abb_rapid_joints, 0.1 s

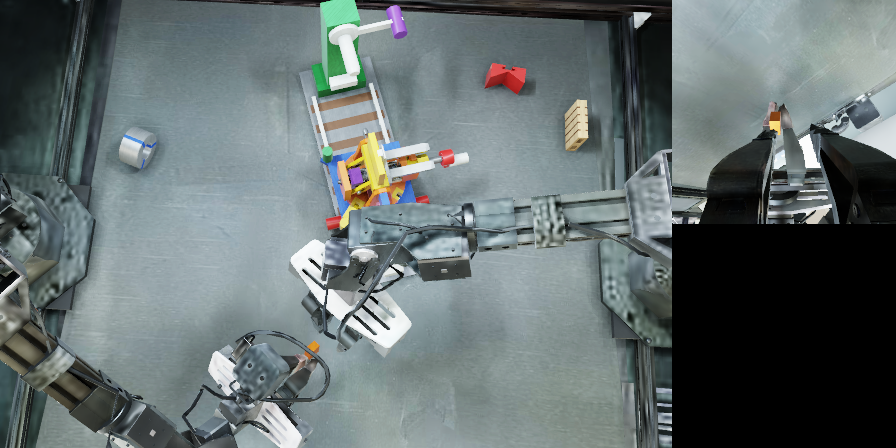R joints 4 20 -7 21 69 131, -120 10 130, -35 9 -93, -65 -75 17, 23. L joints -42 24 17 66 64 -138, -151 41 63, 55 -61 -57, 63 75 -19, 1. Camera -184 7 948, 25 1 -97, 5 -100 1
T_ROB_R: MoveAbsJ [4.2,20.4,-6.7,21.4,69.0,131.0], vmax, fine, tool0;
T_ROB_R: g_MoveTo 23.3;
T_ROB_L: MoveAbsJ [-41.5,23.6,16.9,65.8,63.7,-138.0], vmax, fine, tool0;
T_ROB_L: g_MoveTo 1.5;

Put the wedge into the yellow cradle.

T_ROB_R: g_MoveTo 23.6;
T_ROB_L: MoveAbsJ [-40.4,25.7,14.9,66.4,63.6,-136.6], vmax, fine, tool0;
T_ROB_L: g_MoveTo 0.0;
